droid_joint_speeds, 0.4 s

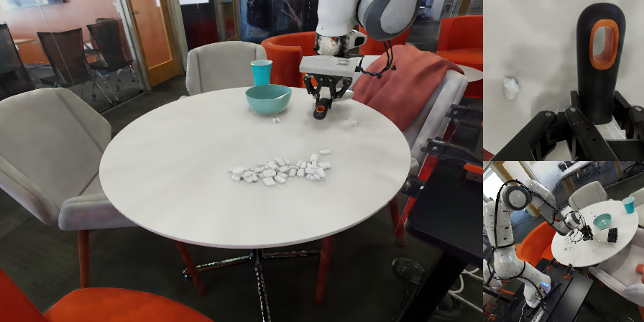R joints -19 36 6 -126 -58 164 113, 530 -93 67, 9 -18 -98, 96 28 4, 37. Camera 184 625 371, 60 -58 -55, -73 -68 -7

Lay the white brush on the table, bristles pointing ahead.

[0.03, -0.04, 0.20, 0.07, 0.10, -0.10, -0.31, 1.00]
